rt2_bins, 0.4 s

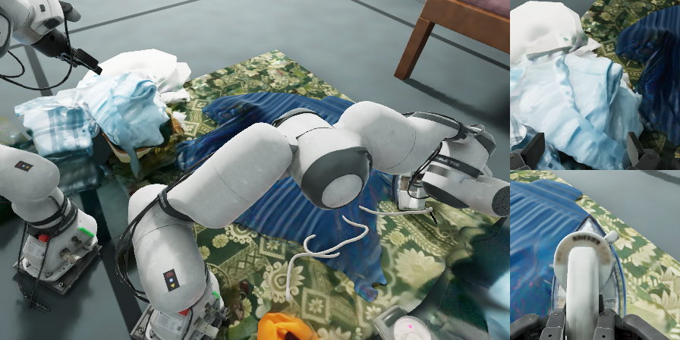R 613 -753 128, 69 24 -69, 33 -94 0, 28. L 355 284 410, 49 1 -87, -1 -100 -2, 89. Camera -140 -482 881, 57 26 -78, 41 -91 0

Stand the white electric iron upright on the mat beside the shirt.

0 124 126 127 133 117 127 255 128 128 128 128 128 128 0
